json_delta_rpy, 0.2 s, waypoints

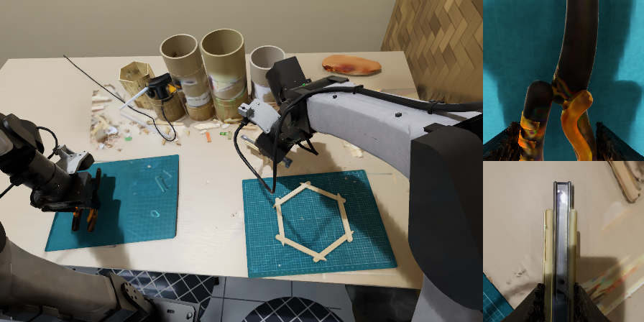R 378 32 52, 19 37 -91, 88 -48 -1, 21. L 193 424 37, -6 -1 -100, 24 -97 0, 50. Camera 44 2 572, 49 14 -86, 15 -99 -8

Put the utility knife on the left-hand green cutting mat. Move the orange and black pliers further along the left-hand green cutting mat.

{"right": {"position": {"x": -18.6, "y": 69.3, "z": 8.6}, "rotation": {"roll": 0.7, "pitch": -0.7, "yaw": -11.4}, "grip": 0.00}, "left": {"position": {"x": 2.3, "y": 3.4, "z": -16.4}, "rotation": {"roll": 0.7, "pitch": -1.3, "yaw": -1.0}, "grip": 0.11}}
